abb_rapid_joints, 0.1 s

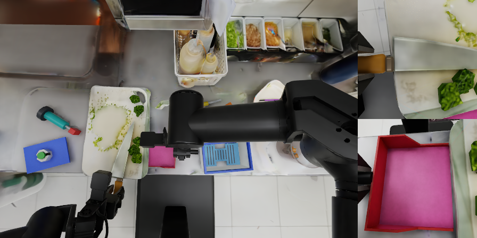R joints -84 -13 112 -100 -87 70 7, 263 -25 33, -26 -2 -97, 97 -3 -26, 18. L joints -12 82 -80 -148 93 13 65, 120 217 27, 21 -3 -98, -16 -99 0, 29. Camera 293 -6 707, 14 -1 -99, 0 -100 1
T_ROB_R: MoveAbsJ [-84.1,-13.0,111.9,-100.5,-86.6,70.0,7.1], vmax, fine, tool0;
T_ROB_R: g_MoveTo 18.3;
T_ROB_L: MoveAbsJ [-12.3,81.7,-80.0,-147.9,92.9,13.4,64.6], vmax, fine, tool0;
T_ROB_L: g_MoveTo 28.6;

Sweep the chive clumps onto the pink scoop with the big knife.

T_ROB_R: g_MoveTo 0.0;
T_ROB_L: MoveAbsJ [-12.4,80.6,-80.0,-148.0,93.1,13.6,65.6], vmax, fine, tool0;
T_ROB_L: g_MoveTo 19.2;
